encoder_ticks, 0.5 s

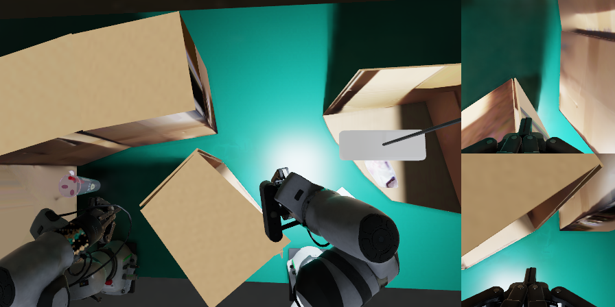R joints 42 -55 -16 -139 2 107 -71, 313 -238 491, 20 42 -89, 95 13 27, 0. L joints 11 -70 -29 -138 -31 91 -106, 245 194 462, 30 -7 -95, 95 13 29, 1. Camera 320 -211 1257, 10 10 -99, 1 -99 -10
2528,1420,1864,471,2066,3268,1241,0,2174,1255,1716,474,1699,3085,844,1

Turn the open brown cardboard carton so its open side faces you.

2625,1530,1808,530,2070,3278,1081,0,2171,1116,1666,472,1613,3000,598,0
